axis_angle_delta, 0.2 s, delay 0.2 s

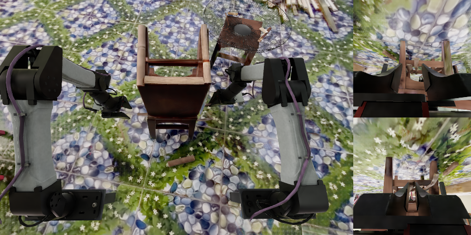R 451 -205 155, -7 31 -95, -99 -13 3, 14. L 386 227 177, -6 -25 -97, 100 -5 -5, 53. Camera 45 -2 899, 40 -2 -92, 0 -100 2

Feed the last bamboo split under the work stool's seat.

right position: 1.1 4.8 2.2; rotation: 0.57 -0.74 -0.36 3.5; gripper: 0.0
left position: -4.4 1.5 7.8; rotation: -0.52 -0.85 0.10 4.9; gripper: 7.0
